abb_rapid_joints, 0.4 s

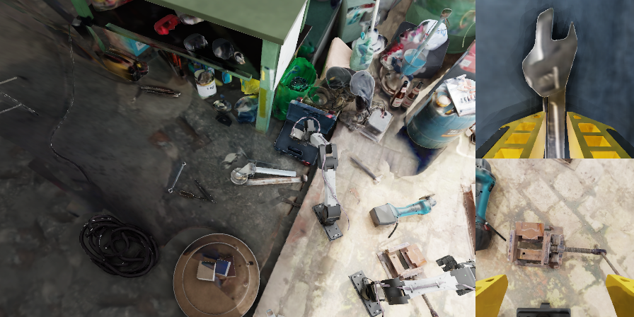R joints -12 77 97 -85 -5 -12, 271 -242 374, 44 0 -90, 3 -100 1, 94. L joints 74 152 112 -26 -4 -60, 145 766 -9, 4 43 -90, 70 63 34, 17. Camera -633 -22 1775, 17 41 -90, 93 -38 0
T_ROB_R: MoveAbsJ [-11.8,76.8,97.1,-84.6,-4.6,-11.9], vmax, fine, tool0;
T_ROB_R: g_MoveTo 94.0;
T_ROB_L: MoveAbsJ [74.2,151.6,112.5,-25.5,-4.0,-59.9], vmax, fine, tool0;
T_ROB_L: g_MoveTo 17.2;

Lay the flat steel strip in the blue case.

T_ROB_L: MoveAbsJ [74.1,151.2,112.6,-26.1,-4.0,-59.9], vmax, fine, tool0;
T_ROB_L: g_MoveTo 32.2;
